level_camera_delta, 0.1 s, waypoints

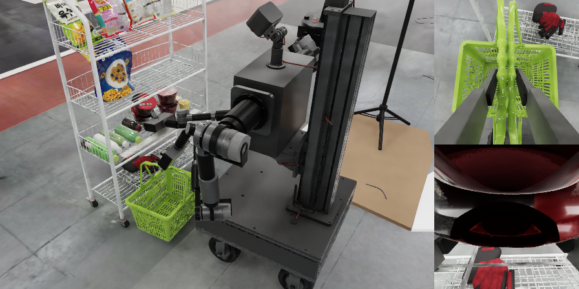R -392 1107 1858, -76 24 61, 62 0 78, 80. L -241 1112 1435, -44 87 23, 45 -1 89, 22. Base. Camera 1505, 0 56 83, 100 0 0

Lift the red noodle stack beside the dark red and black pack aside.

R500497500501500502498 L500500500501500501494 B500500500
